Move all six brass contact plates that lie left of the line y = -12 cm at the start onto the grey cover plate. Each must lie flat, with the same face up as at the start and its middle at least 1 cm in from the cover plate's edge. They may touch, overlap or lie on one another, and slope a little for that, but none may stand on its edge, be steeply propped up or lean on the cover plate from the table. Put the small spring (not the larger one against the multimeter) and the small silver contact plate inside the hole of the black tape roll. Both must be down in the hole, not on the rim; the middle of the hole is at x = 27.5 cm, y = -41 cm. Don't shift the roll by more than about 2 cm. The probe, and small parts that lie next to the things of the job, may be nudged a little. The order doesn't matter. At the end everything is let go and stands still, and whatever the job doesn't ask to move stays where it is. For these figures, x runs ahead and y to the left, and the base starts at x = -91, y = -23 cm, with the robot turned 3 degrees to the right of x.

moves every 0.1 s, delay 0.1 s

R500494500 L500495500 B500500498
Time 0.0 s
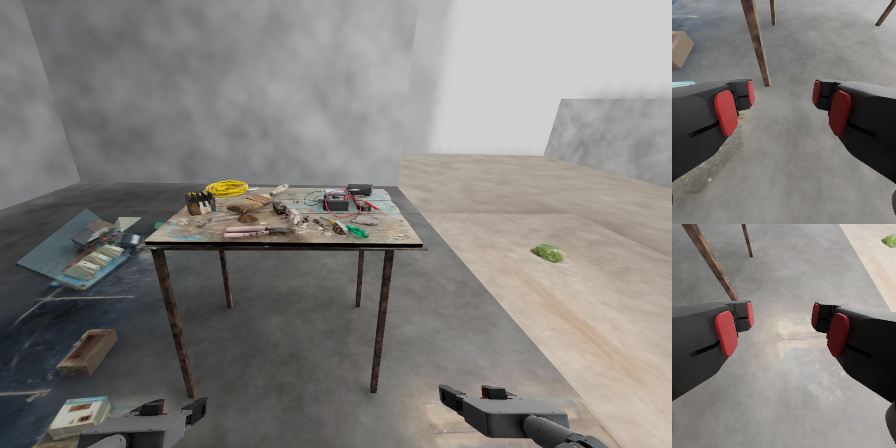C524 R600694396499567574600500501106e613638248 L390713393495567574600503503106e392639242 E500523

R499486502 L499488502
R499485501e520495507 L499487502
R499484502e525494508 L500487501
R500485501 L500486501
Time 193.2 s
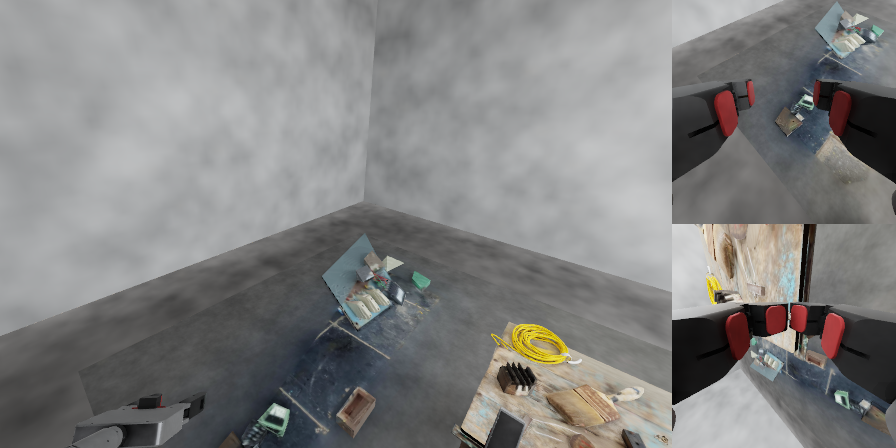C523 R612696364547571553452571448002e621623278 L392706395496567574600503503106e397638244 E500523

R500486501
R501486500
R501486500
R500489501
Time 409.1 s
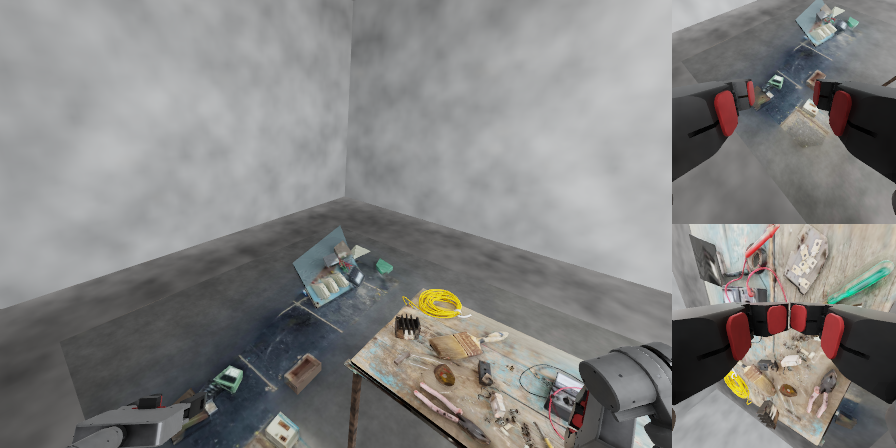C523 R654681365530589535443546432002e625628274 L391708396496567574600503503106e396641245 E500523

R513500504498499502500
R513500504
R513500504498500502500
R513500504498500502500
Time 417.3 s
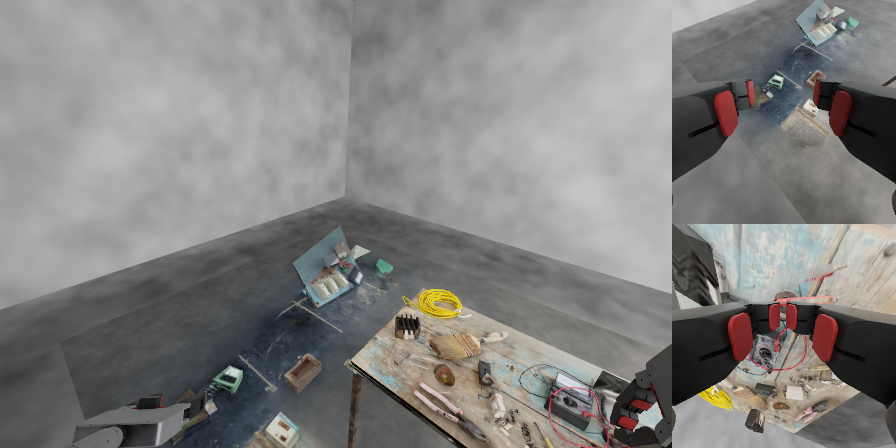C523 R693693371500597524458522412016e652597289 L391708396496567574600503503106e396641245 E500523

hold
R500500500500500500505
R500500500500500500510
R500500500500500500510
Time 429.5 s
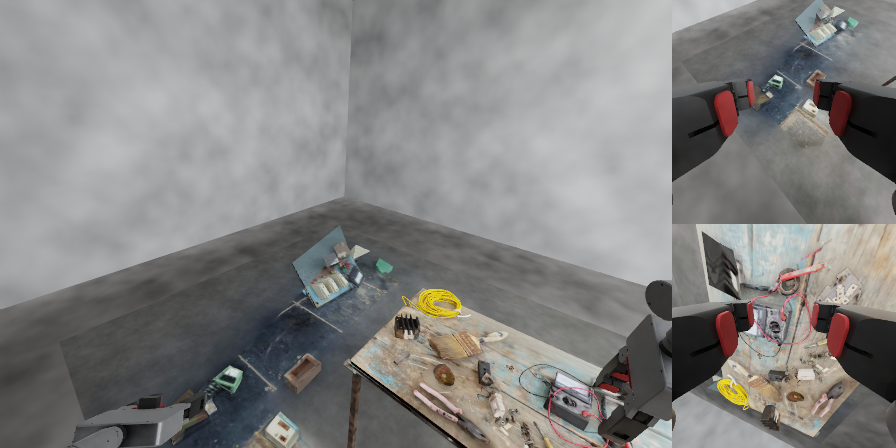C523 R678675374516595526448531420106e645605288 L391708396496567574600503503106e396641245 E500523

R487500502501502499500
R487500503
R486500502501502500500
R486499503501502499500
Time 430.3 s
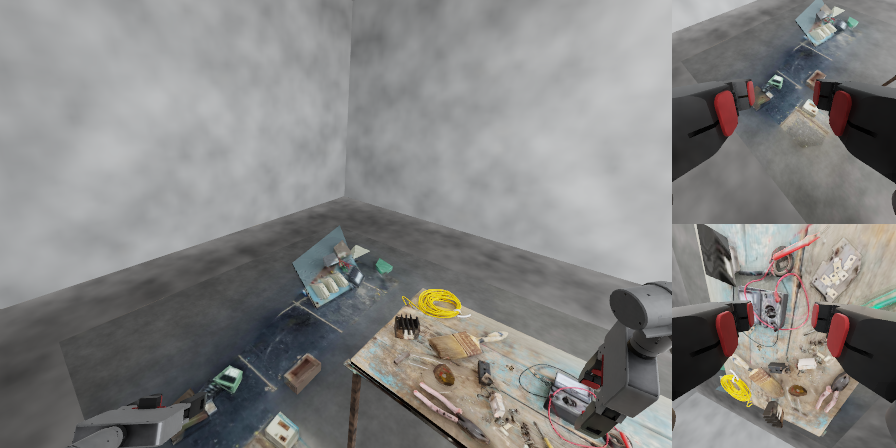C523 R667675376520594528445534424106e639610289 L391708396496567574600503503106e396641245 E500523

R486500503501502500500
R489500502
R490500502501501499500
R488500503501502499500
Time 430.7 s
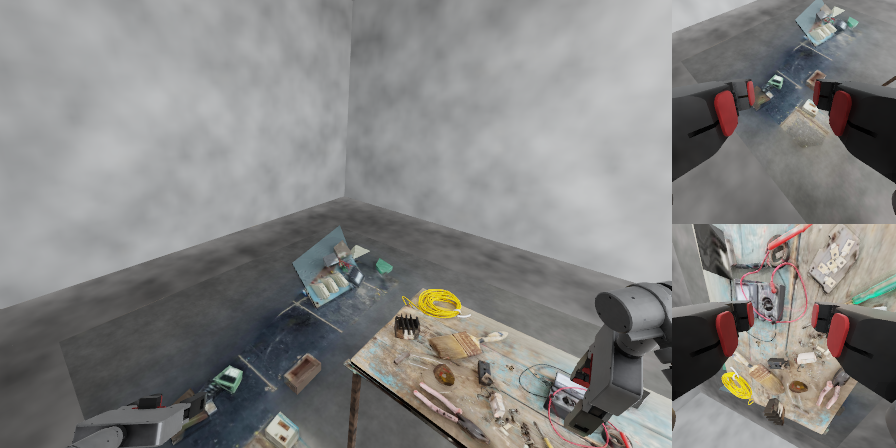C523 R662675378521593528443536426106e636611290 L391708396496567574600503503106e396641245 E500523

R486500504501503499500
R486500504502503499500
R486501503
R487501503501502499500
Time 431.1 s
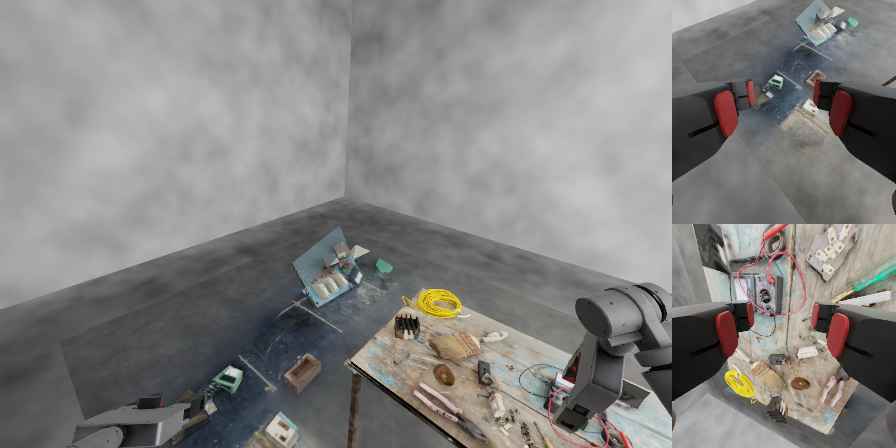C523 R656675379524593530441538429106e632613291 L391708396496567574600503503106e396641245 E500523

R486500504501502499500
R489500503501502499500
R489501503501502499500
R487501504501502499500
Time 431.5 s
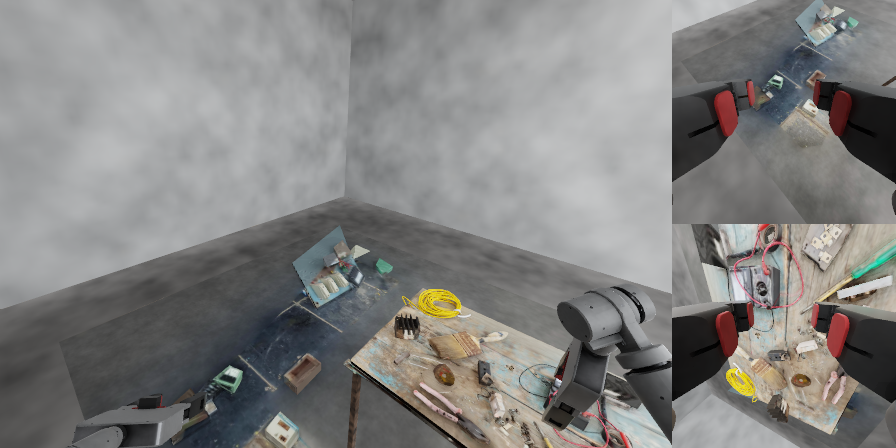C523 R651675380526592530439540431106e628614292 L391708396496567574600503503106e396641245 E500523

R486501505502502499500
R487501504502503499500
R487501504501503499500e484503503
R487501505501502499500
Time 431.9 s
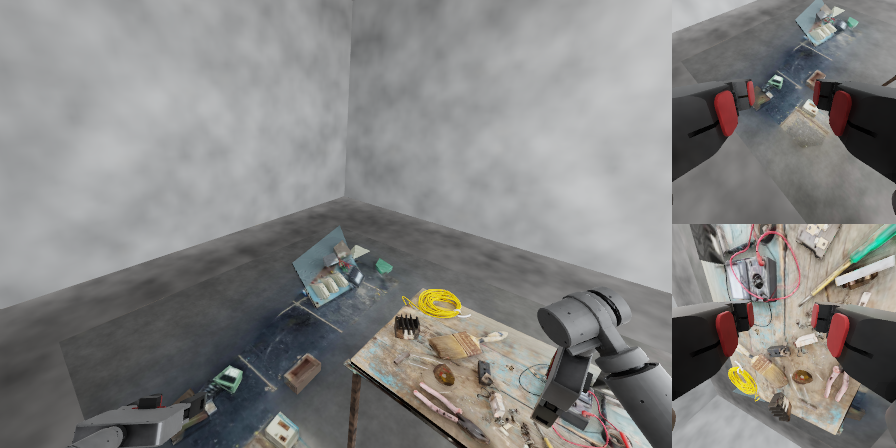C523 R645676382529591531437542435106e623615292 L391708396496567574600503503106e396641245 E500523

R486502504501502499500
R490501503501502499500
R490502504501502499500
R489503505502503499500
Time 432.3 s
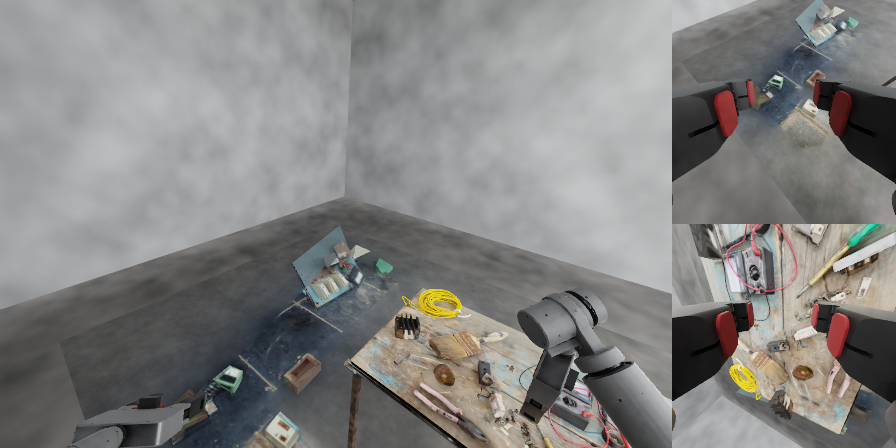C523 R640676384531590532436544438106e618616293 L391708396496567574600503503106e396641245 E500523

R487503506502503499500
R487502506502503499500
R487502506502503499500
R487503506502503499500
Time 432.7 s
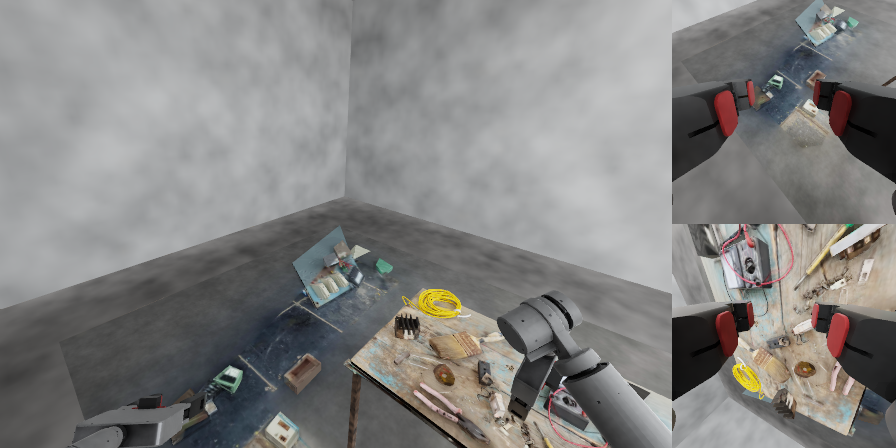C523 R635677386534588533434547442106e613617294 L391708396496567574600503503106e396641245 E500523

R487503506501503499500
R490502505501503499500
R491503506502503499500
R491505508502503498500
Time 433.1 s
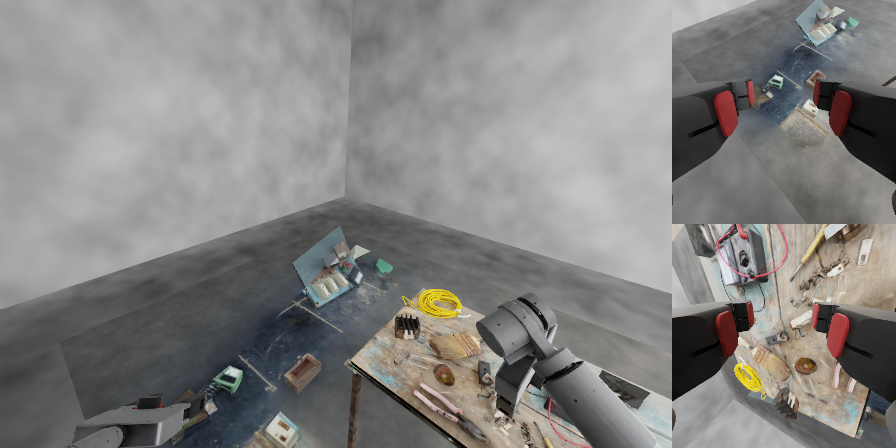C523 R630679388537587533432549446106e608616295 L391708396496567574600503503106e396641245 E500523

R490505508502503498500
R491504507502503499500
R493503506501503499500
R493503505501502499500
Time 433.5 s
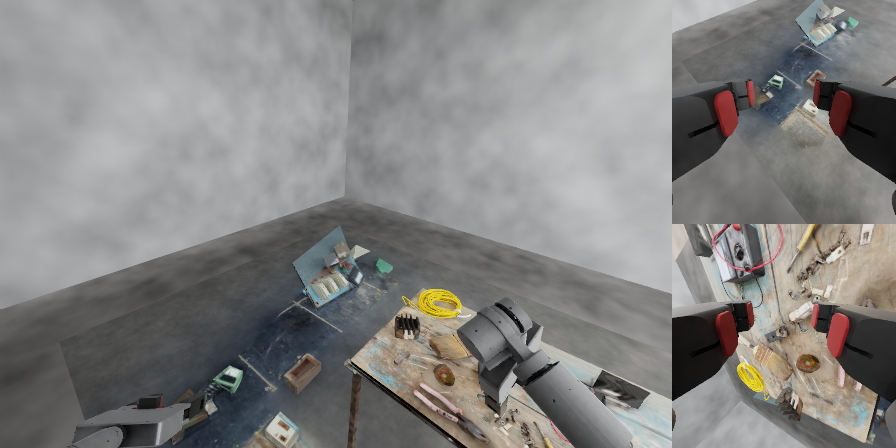C523 R626681391541585533430552451106e603616296 L391708396496567574600503503106e396641245 E500523

R493503505502502499500
R494503505
R495502504501502500500
R496503503
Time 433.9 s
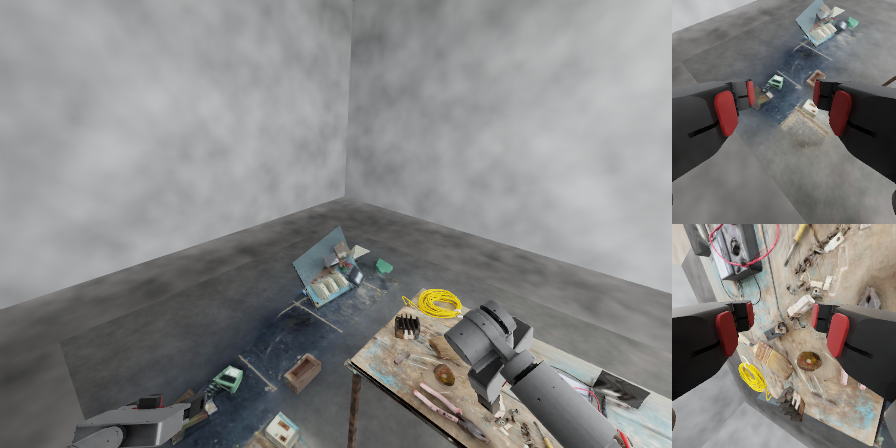C523 R624683393542584534429554454106e600615297 L391708396496567574600503503106e396641245 E500523

R496502504501502499500
R496502503
R496501503
R497500502
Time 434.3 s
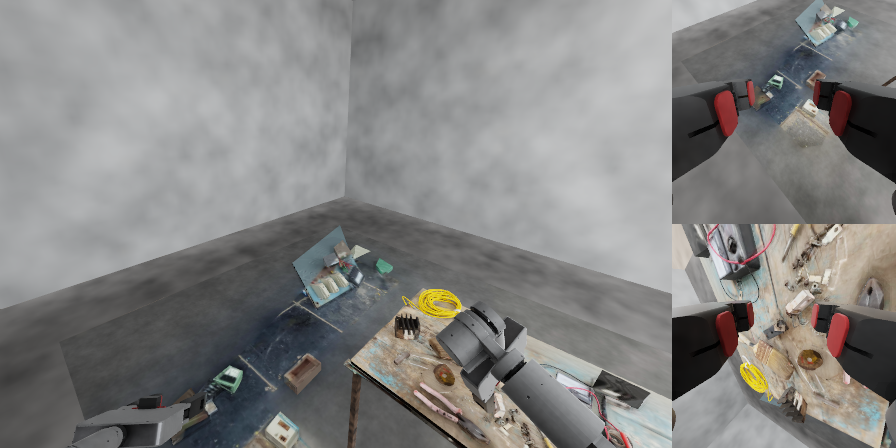C523 R622684394544584534429555456106e598614297 L391708396496567574600503503106e396641245 E500523

R498501502501501500500
R498502503e503496503
R498502503501501499500e503495504
R499502502
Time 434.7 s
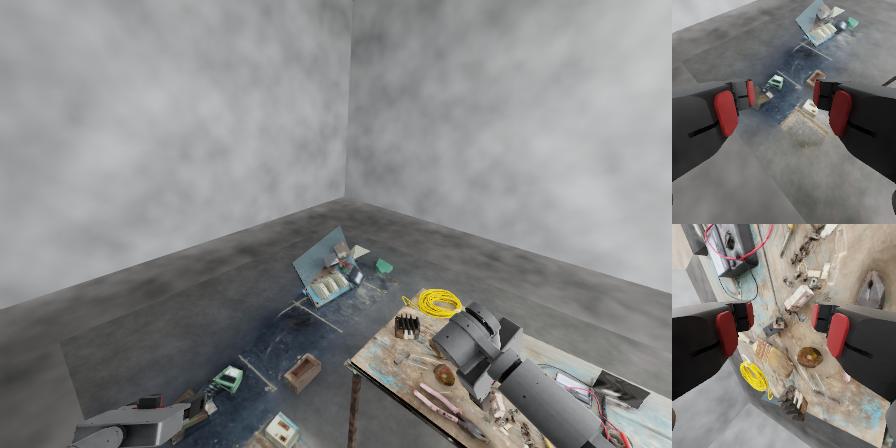C523 R621684396545583534429556458106e598613298 L391708396496567574600503503106e396641245 E500523

R499502502500502499500
R498502503
R497501504501501500500
R498501503
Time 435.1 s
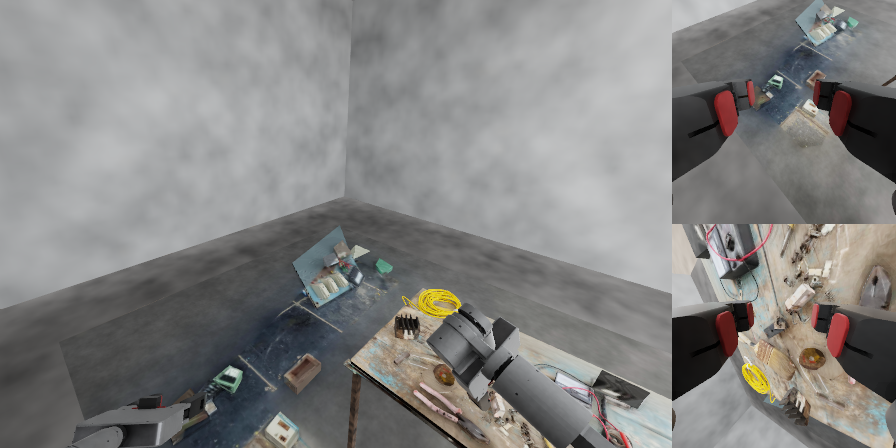C523 R621685396546582534428557459106e597612299 L391708396496567574600503503106e396641245 E500523

R498502502501501500500
R498502502
hold
Re503497503
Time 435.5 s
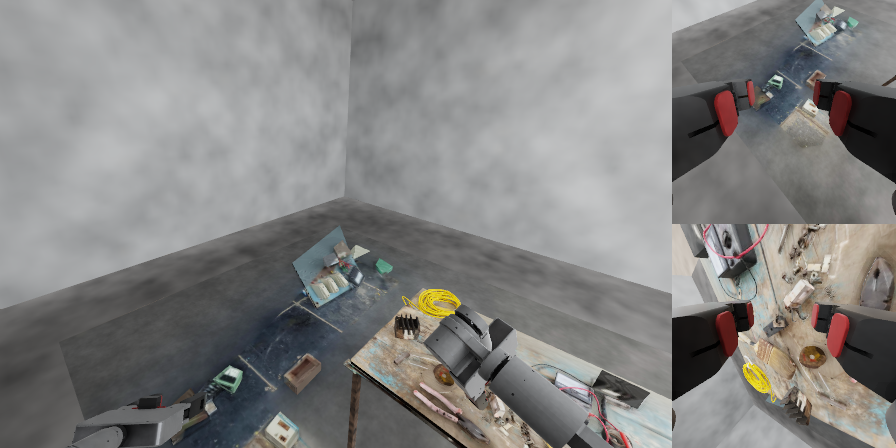C523 R620686397546582534428557461106e596612299 L391708396496567574600503503106e396641245 E500523

Re504497502
hold
hold
hold
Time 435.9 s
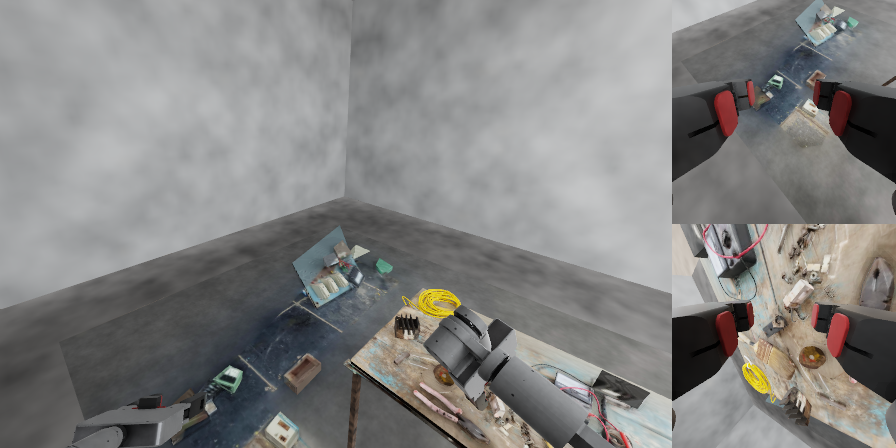C523 R620686397546582534428557460106e597611300 L391708396496567574600503503106e396641245 E500523

hold
R502505501
R504509502
R504510503
R502507502
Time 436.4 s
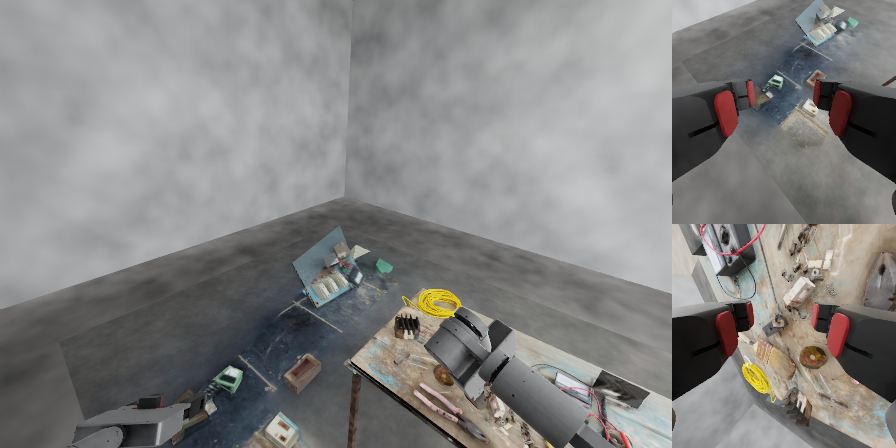C523 R621688398546582534428557461106e597611299 L391708396496567574600503503106e396641245 E500523

R500506500
R500507500
R501506499
R501503498
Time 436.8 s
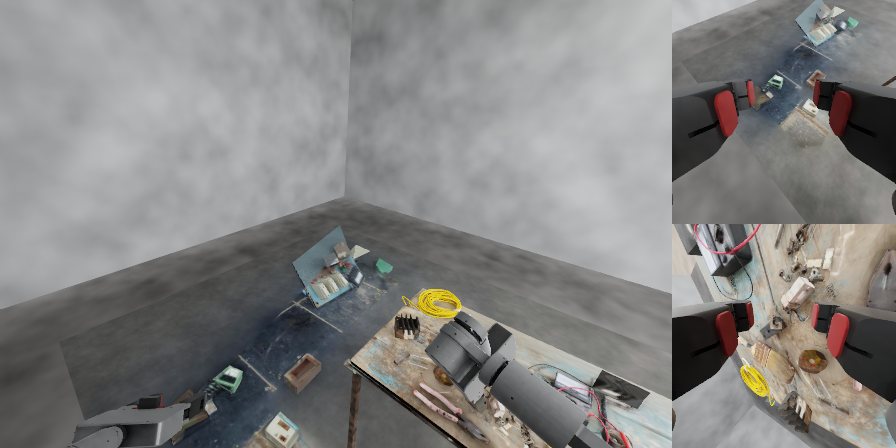C523 R621691398546582534428557461106e597612299 L391708396496567574600503503106e396641245 E500523

R501501495
R502501494
R502501496e507499500
R502500496e507499501
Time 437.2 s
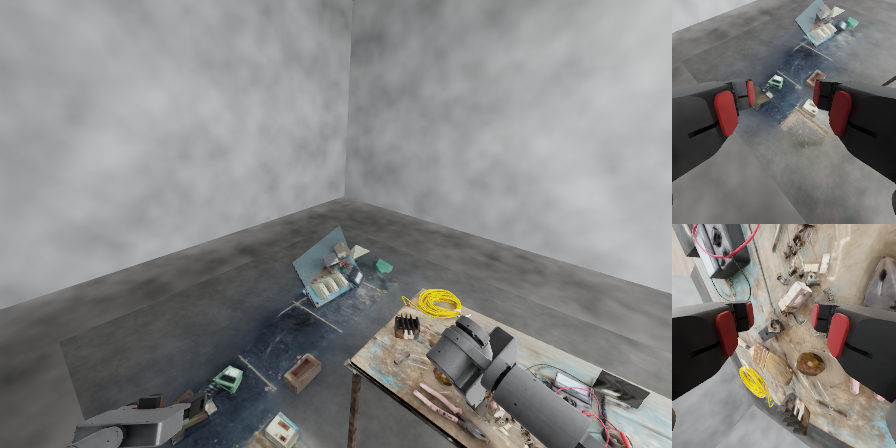C523 R622692397546582534428557461106e598613298 L391708396496567574600503503106e396641245 E500523

R502500495
R502500496
R501501496
R501500496
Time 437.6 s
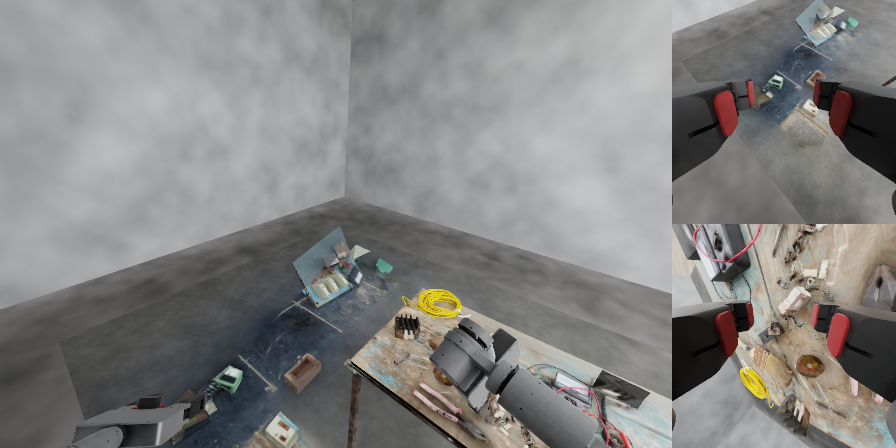C523 R622692395546582534428557461106e600614297 L391708396496567574600503503106e396641245 E500523

R502500496
R502500497
R501500497
R501500496
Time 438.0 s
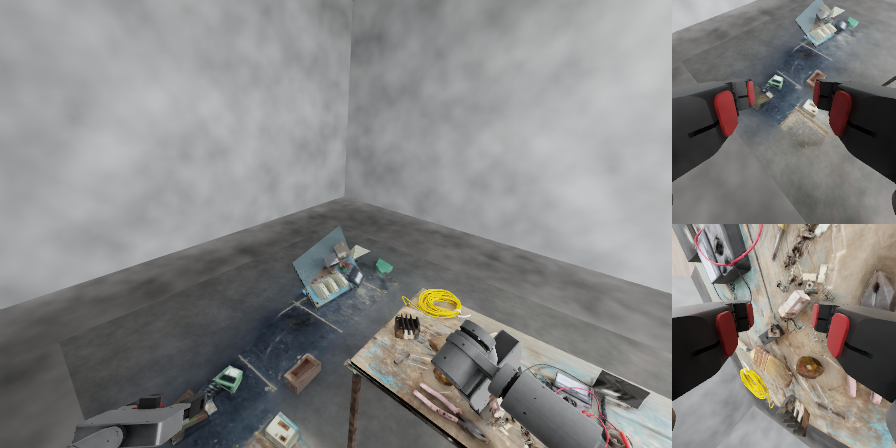C523 R623691394546582534428557461106e601615296 L391708396496567574600503503106e396641245 E500523

R501501496
R501500496
R501500497
R502500497
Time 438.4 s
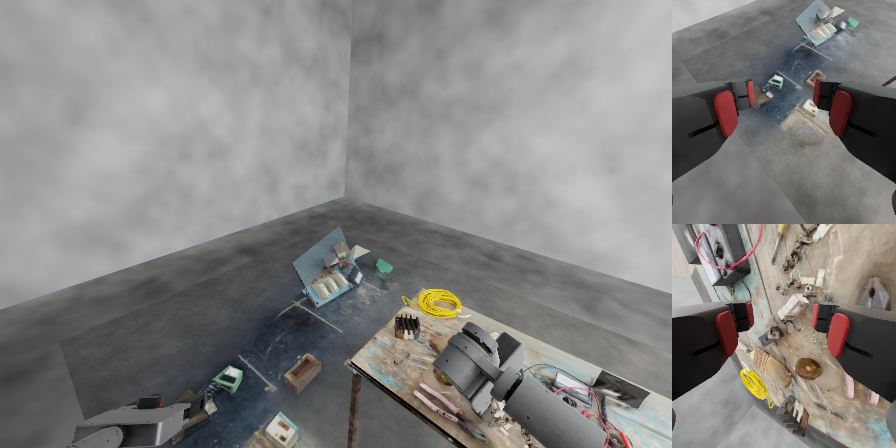C523 R623691392546582534428557461106e602616295 L391708396496567574600503503106e396641245 E500523

R502500496
R501500496
R500500498
hold
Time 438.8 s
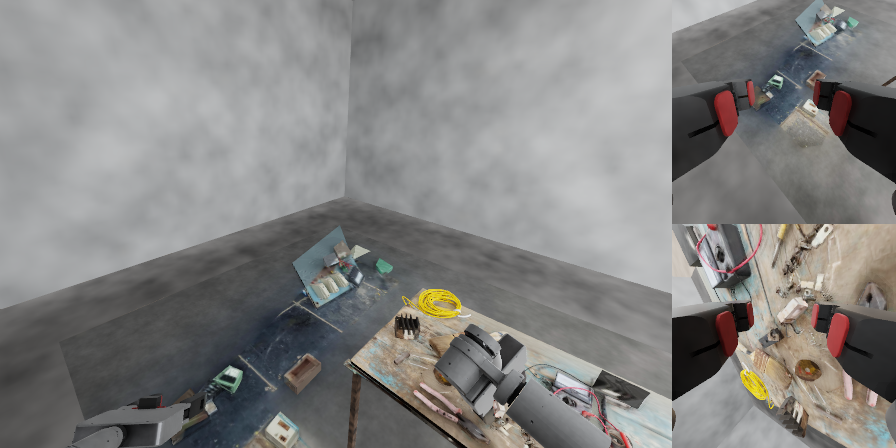C523 R624691391546582534428557461106e603617294 L391708396496567574600503503106e396641245 E500523

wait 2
R500501497
R500502494500501499500
R500502493
R501501492
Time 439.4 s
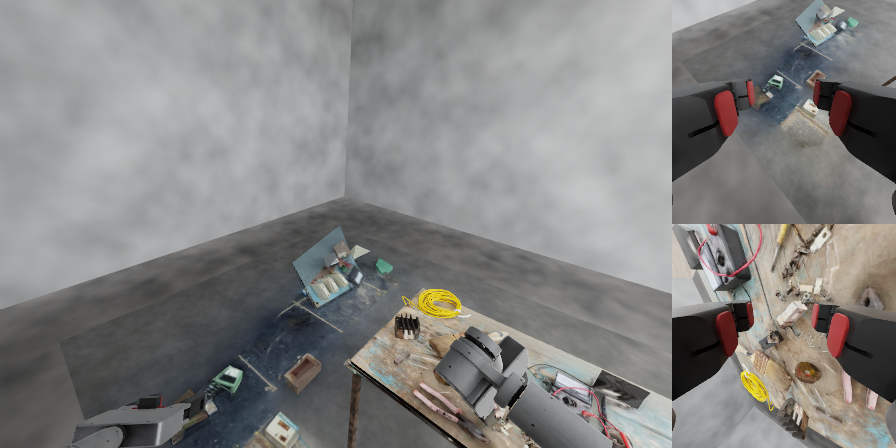C523 R624692389547581534428558461106e603618293 L391708396496567574600503503106e396641245 E500523

R501500492
R502500493
R501500495
R501500495
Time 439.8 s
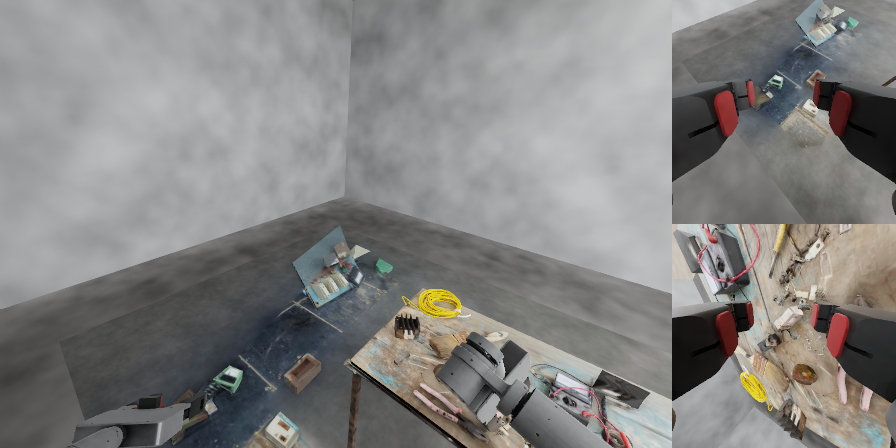C523 R624692386547581534428558461106e604620291 L391708396496567574600503503106e396641245 E500523

R501500495
R501500495
R500500497
R500500497
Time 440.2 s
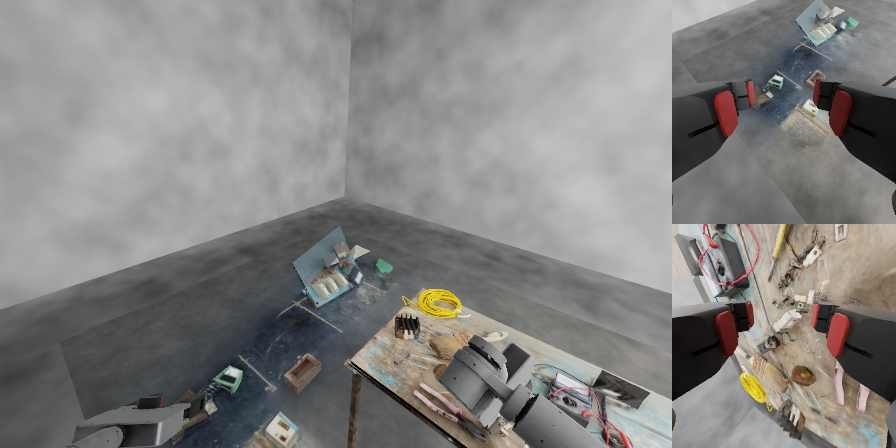C523 R624692385547581534428558461106e604621290 L391708396496567574600503503106e396641245 E500523

R501500497
R501500496
R500499496
R501500497
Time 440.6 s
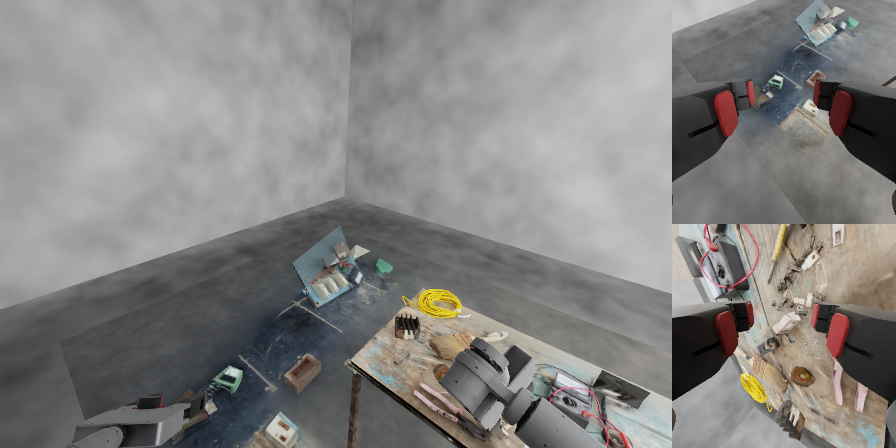C523 R625692383547581534428558461106e605621289 L391708396496567574600503503106e396641245 E500523

R501500498
R500500497
R500500496
R501500496
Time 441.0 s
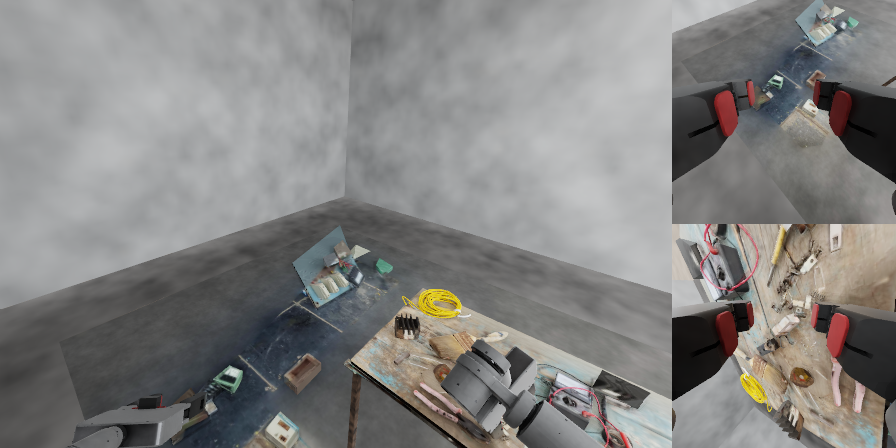C523 R625692382547581534428558461106e605622288 L391708396496567574600503503106e396641245 E500523

R501500497
R501500497
R500500497
R500500497
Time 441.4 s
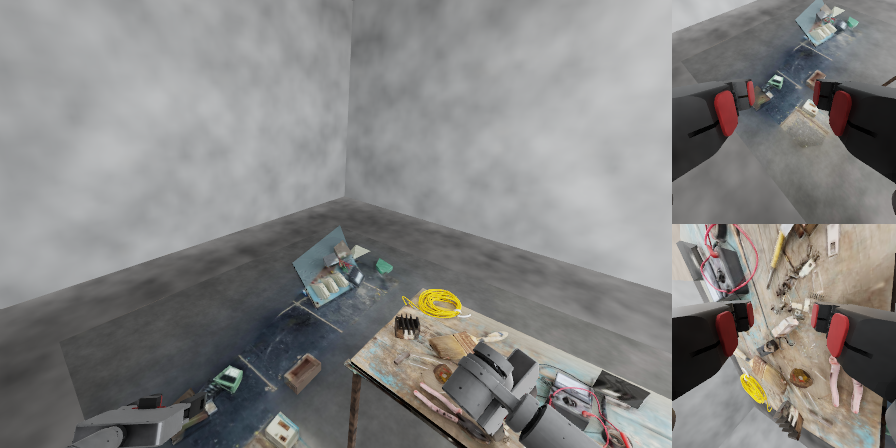C523 R625692380547581534428558461106e606623287 L391708396496567574600503503106e396641245 E500523

R501499498
hold
hold
hold
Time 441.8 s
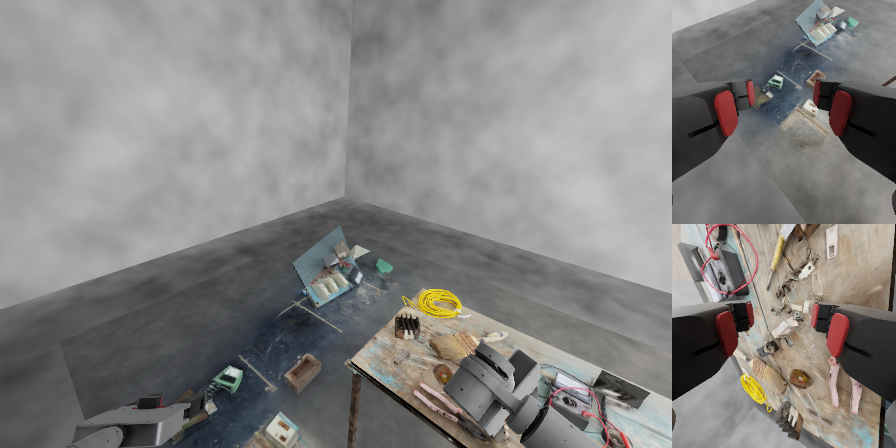C523 R625692380547581534428558461106e606623288 L391708396496567574600503503106e396641245 E500523

hold
R499498502
R498496504
R497492502498500503500
R497488499497500506500
R498489499498500505500
R498497496496500508500
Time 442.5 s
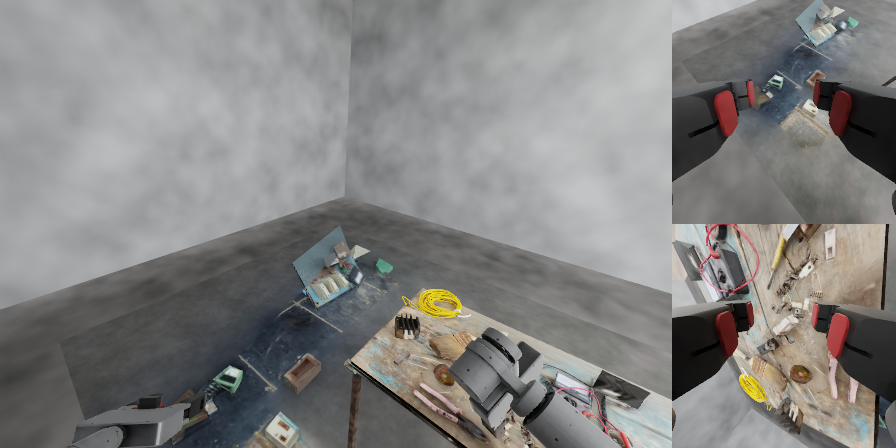C523 R624688380543584532425553460106e607621290 L391708396496567574600503503106e396641245 E500523

R497503494494501511500
R498503494494501509500
R497503494495501509500
R497504494495501509500
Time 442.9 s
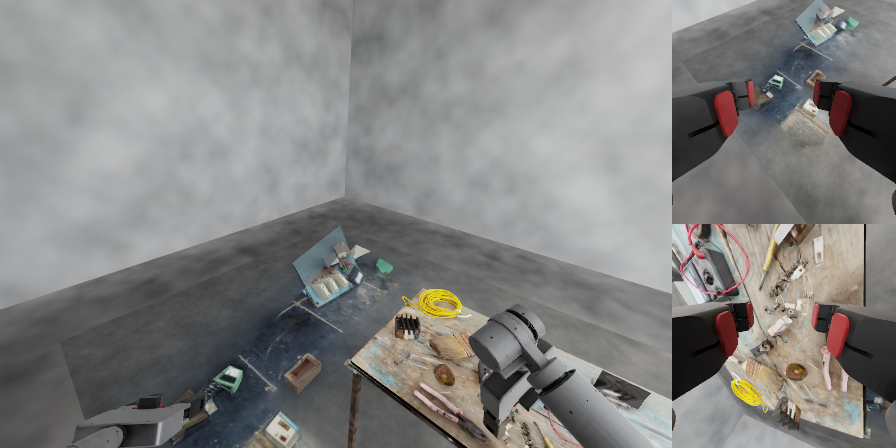C523 R623689378530593523418537457106e610617294 L391708396496567574600503503106e396641245 E500523

R497503495495501508500
R497502496496500507500
R498502496497500506500
R498502496497501506500
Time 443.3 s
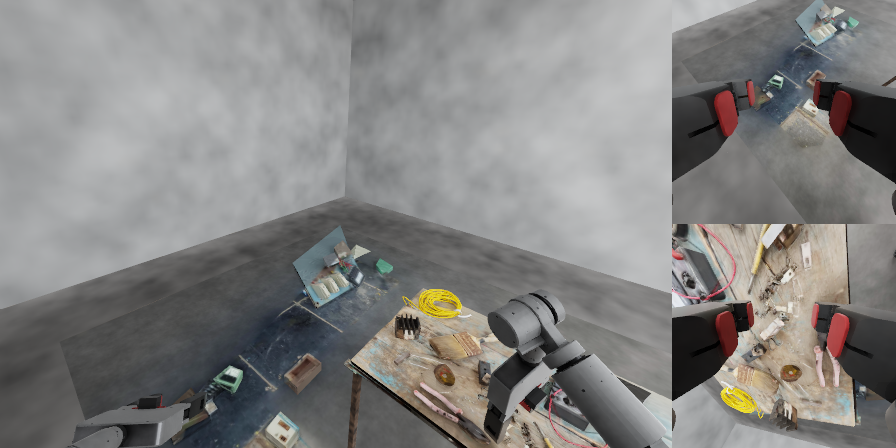C523 R622691376520596517414526455106e613614297 L391708396496567574600503503106e396641245 E500523

R498502497497501506500
R499502497497500505500
R499502497497500504500
R498501497497501504500
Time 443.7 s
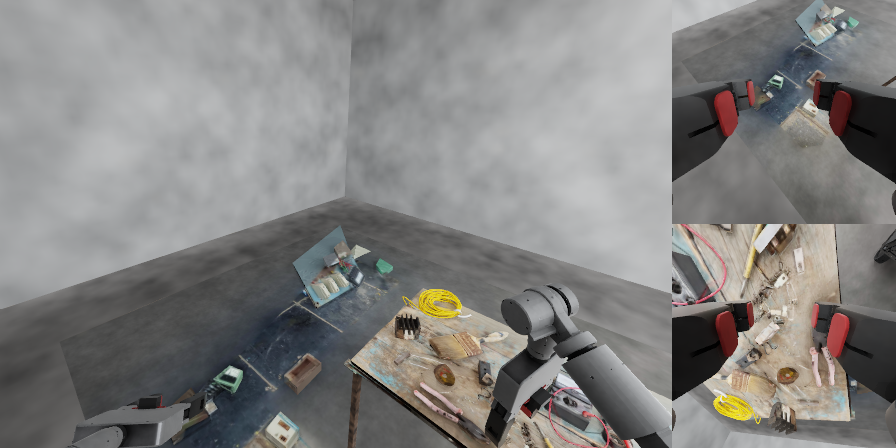C523 R622692374513598512412517455106e615611299 L391708396496567574600503503106e396641245 E500523

R499500498499501503500
R499501499499500503500
R499502498498500504500
R498501497497500504500
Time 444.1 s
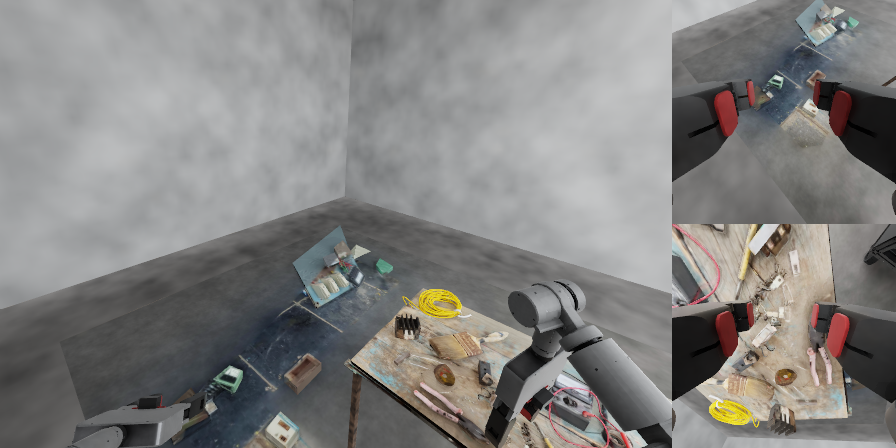C523 R621692373508599510412512455106e616610300 L391708396496567574600503503106e396641245 E500523

R498501497497500504500
R498501498498501505500
R499502498498501505500
R499502497497500504500
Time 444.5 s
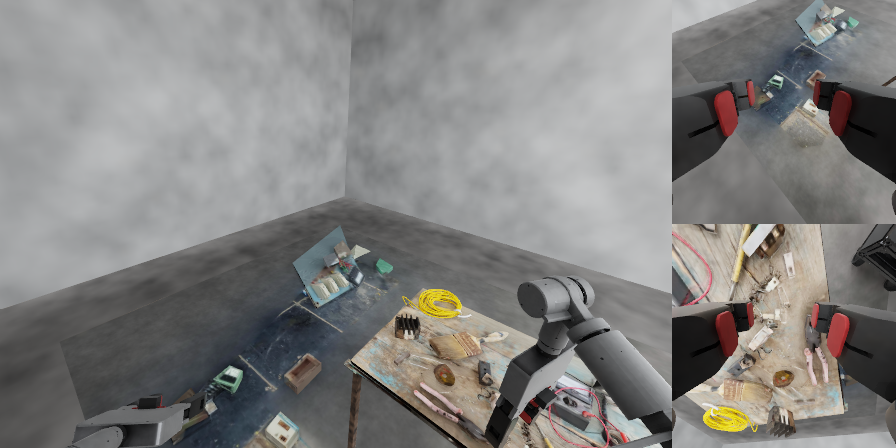C523 R620693371501600505411503455106e618607302 L391708396496567574600503503106e396641245 E500523

R499501498498500503500
hold
hold
hold
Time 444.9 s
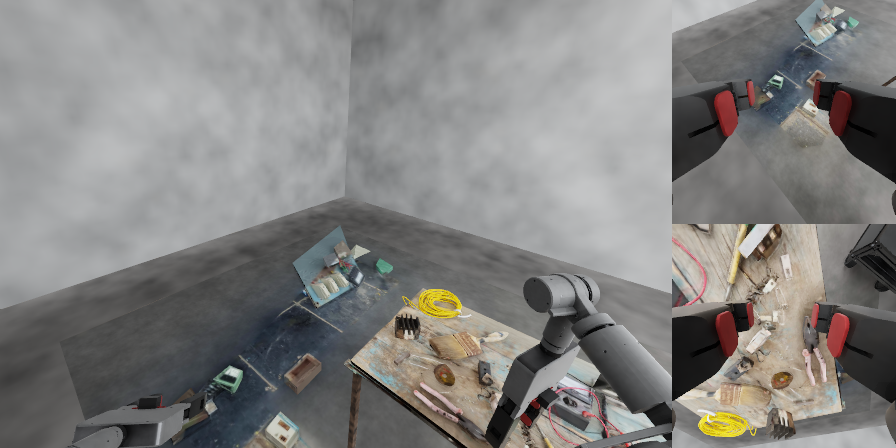C523 R620694371498600503411500455106e619605303 L391708396496567574600503503106e396641245 E500523

hold
R500501501500501500460
R500502501500501500460
R499504501500500500468
R499505501500500500474
R500504500500501500521
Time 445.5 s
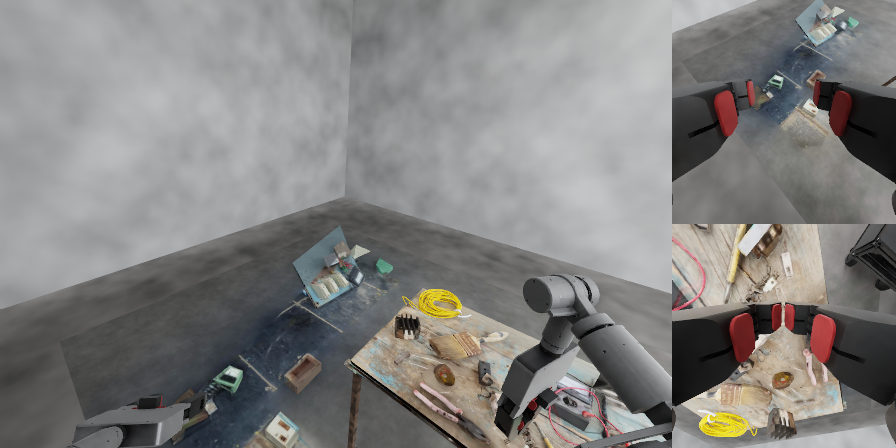C523 R620695372498600504410500456038e619605303 L391708396496567574600503503106e396641245 E500523

R500504500
R501504500
R500504500500500500509
R500504500500500500512
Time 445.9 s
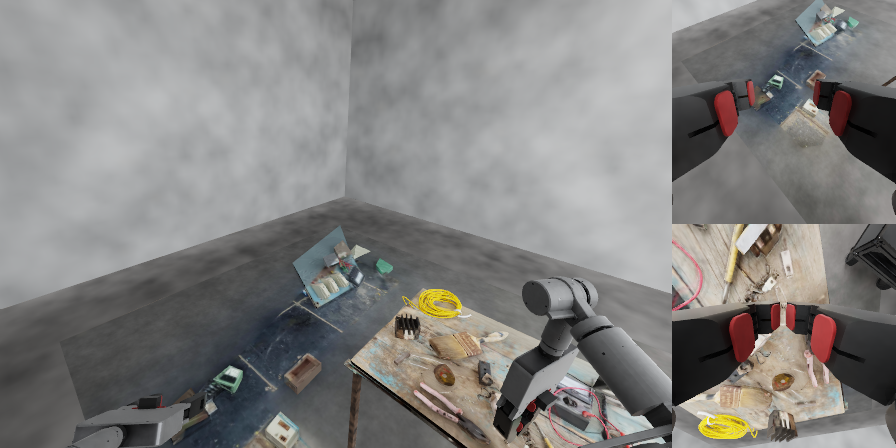C523 R620696372498600504410500456029e619606302 L391708396496567574600503503106e396641245 E500523

R500504500
R500504500
R500503500500500500513
R500503500500500500511
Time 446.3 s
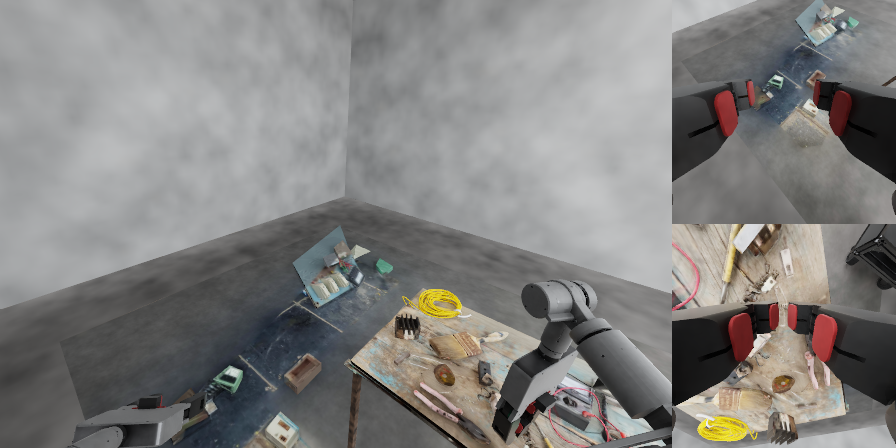C523 R620698372498600504410500456039e619606302 L391708396496567574600503503106e396641245 E500523

R500504500
R500504500
R500503500500500500513
R500502500
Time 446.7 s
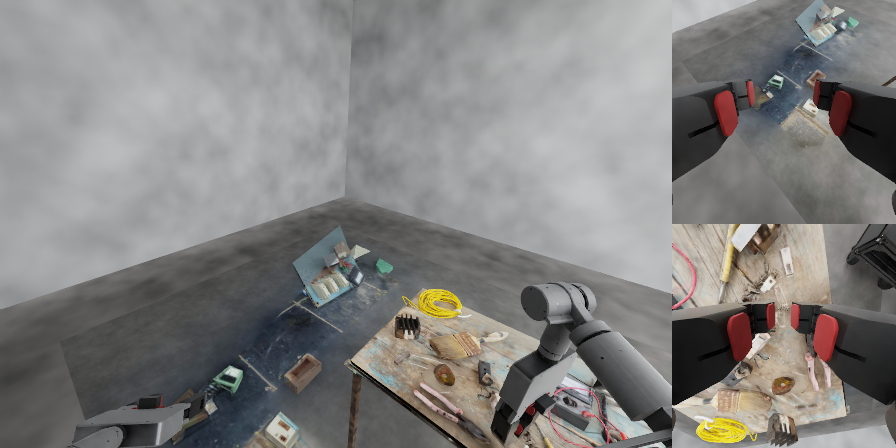C523 R620699372498600504410500456037e619607302 L391708396496567574600503503106e396641245 E500523

hold
R500500500500500499508
R500500500500500500512
hold
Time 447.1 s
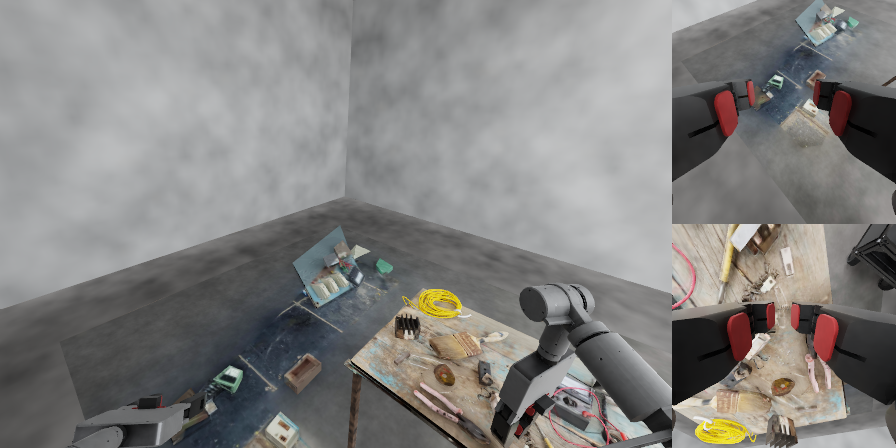C523 R620700371499600504410500456036e619607301 L391708396496567574600503503106e396641245 E500523

hold
R500500500500500499510
R500500500500500500512
hold
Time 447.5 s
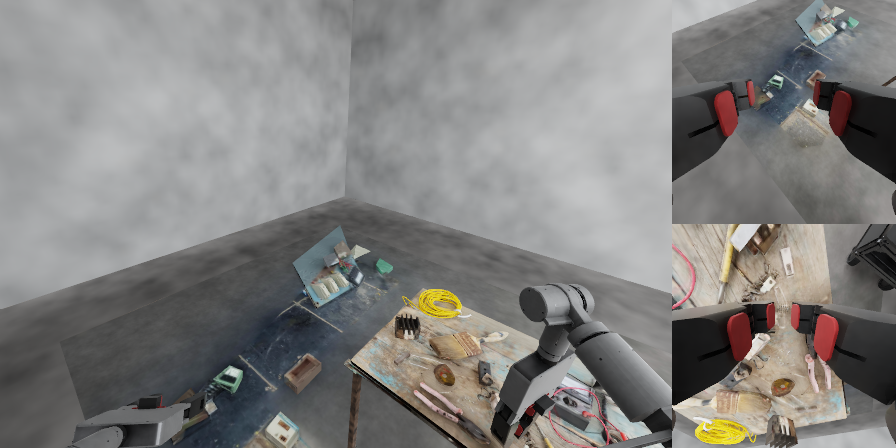C523 R620700371499600504410500456035e619607301 L391708396496567574600503503106e396641245 E500523

hold
R500500500500500500510
R500500500500500500512
hold
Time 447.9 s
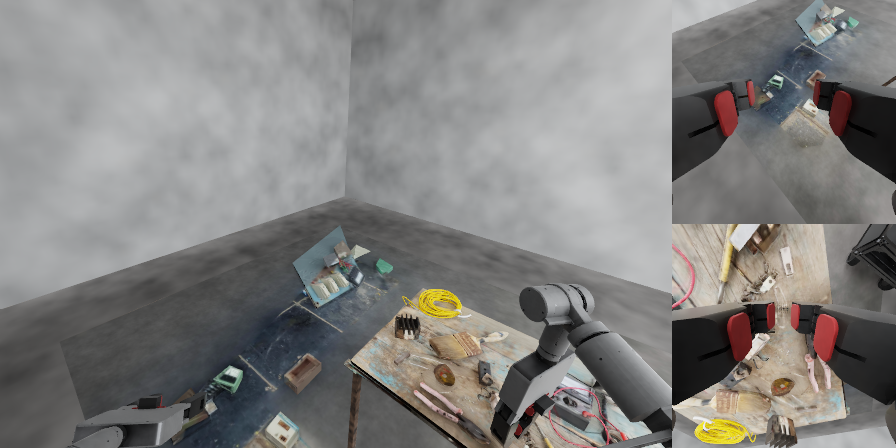C523 R620700371498600504410500456034e619607301 L391708396496567574600503503106e396641245 E500523

hold
R500500500500500500512
R500500500500500500511
hold
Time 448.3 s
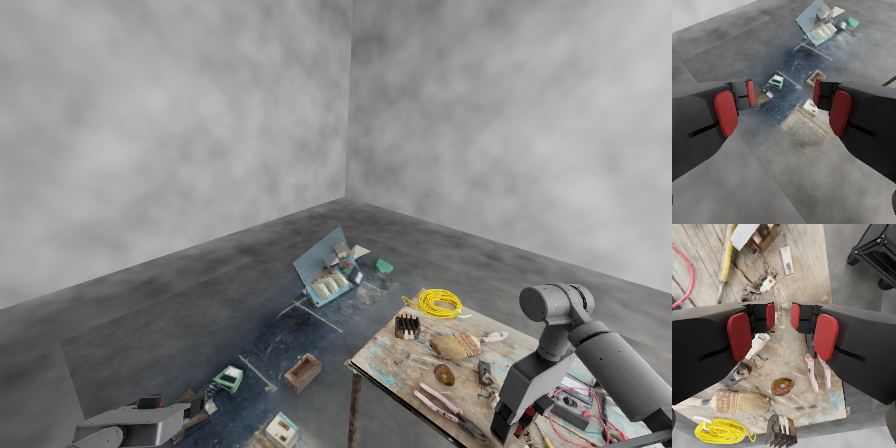C523 R620700371498600504410500456036e619607301 L391708396496567574600503503106e396641245 E500523

hold
R500500500500500500516
hold
hold
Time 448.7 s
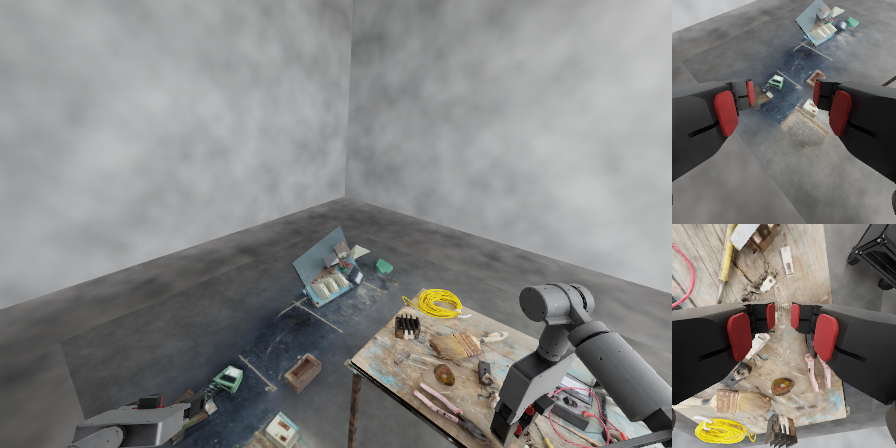C523 R620700372498600504410500456028e619607301 L391708396496567574600503503106e396641245 E500523

R500500500500500500506
R499500500500500500508
hold
hold
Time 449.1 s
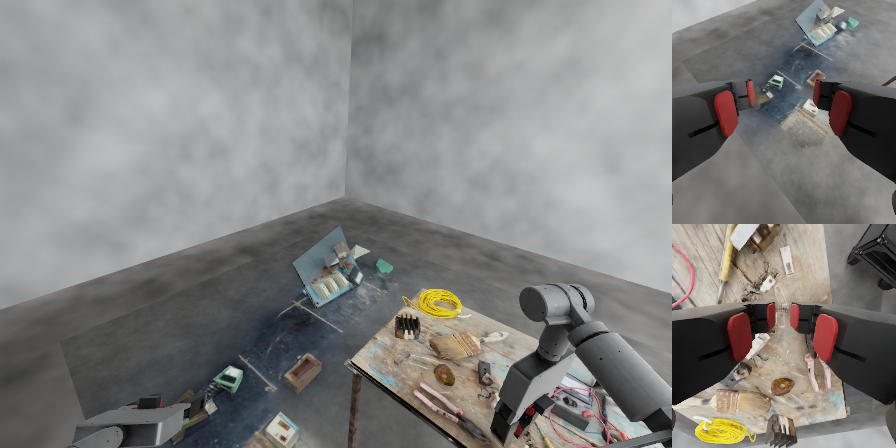C523 R620700372498600504410500456030e619607301 L391708396496567574600503503106e396641245 E500523

R500499500500500500508
R500499500500500500512
hold
hold
